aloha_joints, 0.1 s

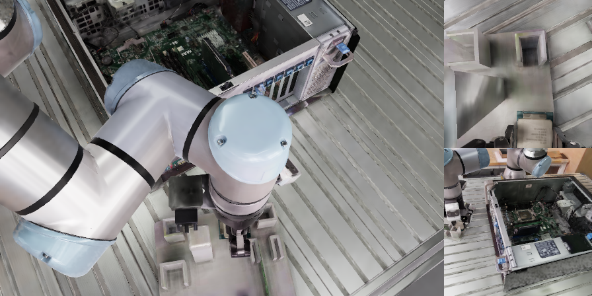R joints 27 -73 126 -141 -91 -35, 322 -347 21, 0 1 -100, 47 88 1, 50. Camera 217 -473 614, 24 39 -89, 85 -53 0
[0.465, -1.278, 2.195, -2.468, -1.589, -0.608, 0.57]

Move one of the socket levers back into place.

[0.465, -1.278, 2.195, -2.468, -1.589, -0.608, 0.69]
